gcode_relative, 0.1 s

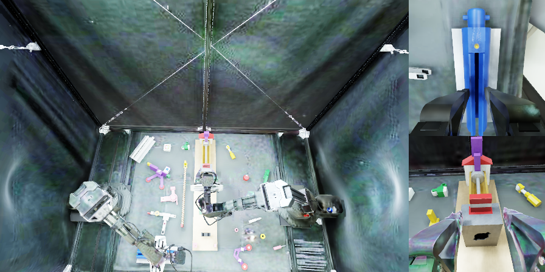R 139 -10 126, 95 2 -31, 2 -100 0, 50. L -230 201 60, 0 9 -100, -100 2 0, 21. Camera -208 17 1216, 45 -1 -89, 2 -100 2

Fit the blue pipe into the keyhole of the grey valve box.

T1 G91 G1 X-0.4 Y-1.7 Z-0.5 A-0.8 B1.9 C0.8 S50.9
T2 G91 G1 X-0.4 Y-0.4 Z5.8 A-0.2 B0.2 C0.0 S0.0
